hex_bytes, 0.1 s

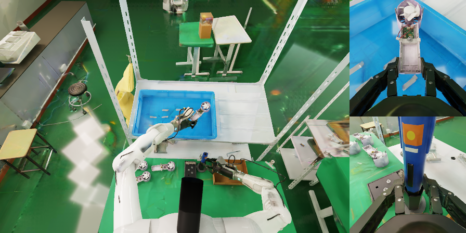R 211 1219 575, -75 37 55, 59 0 81, 34. L 134 980 774, 55 53 65, 72 9 -68, 40. Camera 1335, 0 78 63, 100 -1 0

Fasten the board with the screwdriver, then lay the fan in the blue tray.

7F87FD7FD800800800FFF7D880281B8007F67FBFFF
